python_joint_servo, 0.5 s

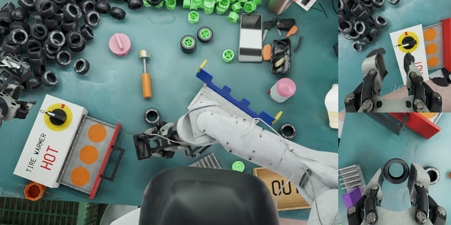R joints -35 -68 6 -89 -47 -38 42, 280 88 76, -19 58 -79, 95 30 -1, 49. L joints 120 -17 -119 -112 16 -19 -59, 359 421 226, 36 -22 -91, -50 -86 0, 33. Camera 167 31 1299, 17 1 -99, 7 -100 0
right.servo_j([-0.608, -1.178, 0.107, -1.549, -0.824, -0.660, 0.735])
right.gripper.move(0.049)
left.servo_j([2.100, -0.298, -2.076, -1.946, 0.287, -0.324, -1.030])
left.gripper.move(0.033)

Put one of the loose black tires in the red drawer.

right.servo_j([-0.573, -1.417, 0.144, -1.449, -0.732, -0.476, 0.887])
right.gripper.move(0.007)
left.gripper.move(0.034)
